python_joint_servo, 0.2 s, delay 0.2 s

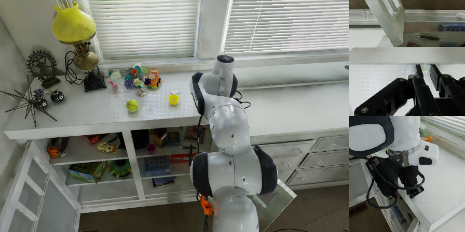R joints -13 23 -18 -82 9 113 -13, 641 -319 14, 14 -5 -99, 30 95 -1, 18. Camera -16 192 793, 64 -29 -71, -41 -91 1
arm.servo_j([-0.222, 0.400, -0.310, -1.435, 0.155, 1.967, -0.233])
arm.gripper.move(0.018)

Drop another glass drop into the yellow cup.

arm.servo_j([-0.225, 0.395, -0.309, -1.412, 0.158, 1.928, -0.233])
arm.gripper.move(0.000)
